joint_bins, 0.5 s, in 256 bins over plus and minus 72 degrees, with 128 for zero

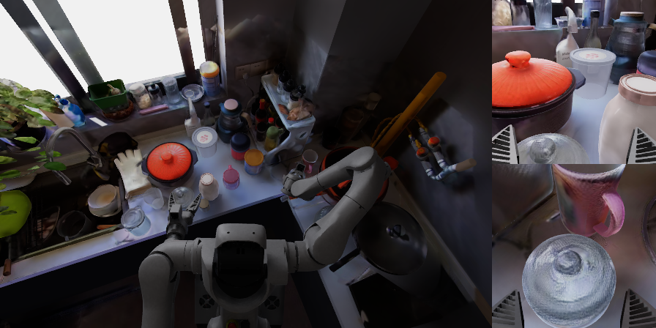R joints 72 -39 -164 -141 155 46 -48, 468 -282 54, 47 -23 -85, -45 -89 0, 107. L joints 128 -3 -8 -162 -6 18 -6, 337 259 155, 92 -1 -39, 0 -100 1, 119. Camera -156 4 1301, 50 -2 -86, 0 -100 2

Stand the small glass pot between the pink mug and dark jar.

128 128 128 128 128 128 128 167 128 128 128 128 128 128 128 253
